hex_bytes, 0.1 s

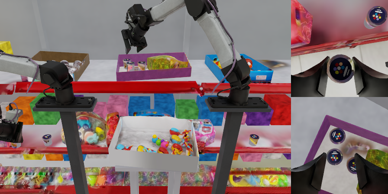R -72 281 1142, -38 60 70, 88 0 48, 60. L -647 664 882, 8 64 76, 98 8 -18, 46. Camera 763, 0 44 90, 100 0 0

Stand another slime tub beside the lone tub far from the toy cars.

7FF7E881A8088007FA4F17F37F881C7FD7F47F19B5
